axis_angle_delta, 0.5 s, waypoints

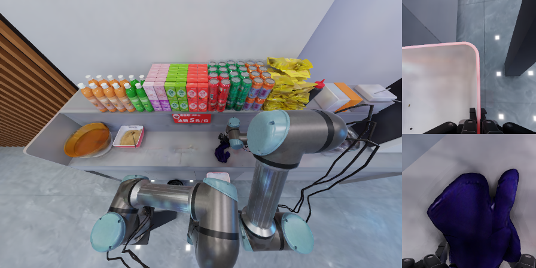R 527 -202 9, 0 0 -100, -64 -77 0, 78. L 140 -141 -165, 21 -25 -94, -98 0 -22, 6. Camera 82 4 877, 54 0 -84, 0 -100 0

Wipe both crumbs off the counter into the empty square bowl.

right position: 1.3 0.3 0.4; rotation: 0.01 1.00 0.03 0.3; gripper: 8.8
left position: -1.0 5.7 15.6; rotation: -0.99 0.10 0.06 0.3; gripper: 0.0
